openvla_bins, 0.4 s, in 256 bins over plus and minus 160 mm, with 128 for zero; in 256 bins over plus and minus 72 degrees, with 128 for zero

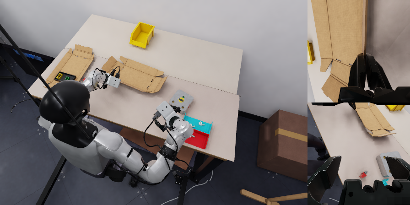R 42 50 863, -40 -26 88, 74 -65 14, 82. L -206 -122 1119, 51 6 86, -35 93 15, 3. Camera 937, 0 -50 -86

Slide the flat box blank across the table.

128 128 128 128 128 128 255 128 128 128 128 127 127 0
